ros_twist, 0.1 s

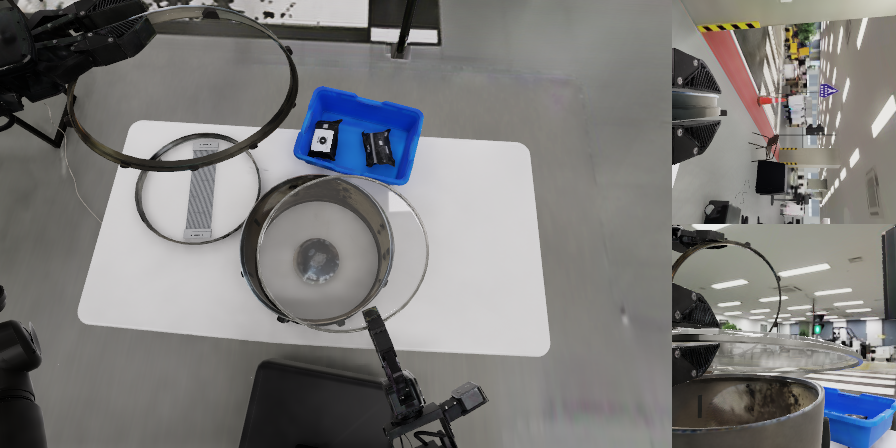R 325 -54 254, 85 53 1, 1 0 -100, 13. L 598 303 558, 59 -81 -2, -81 -59 -3, 24. Camera 304 7 861, 28 5 -96, 19 -98 0

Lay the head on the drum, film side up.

right_twist: {linear: {x: 0.022, y: 0.115, z: -0.002}, angular: {x: 0.03, y: -0.02, z: 0.12}}
right_gripper: {position: 0.000}
left_twist: {linear: {x: 0.000, y: 0.000, z: 0.000}, angular: {x: 0.00, y: 0.00, z: 0.00}}
left_gripper: {position: 0.000}
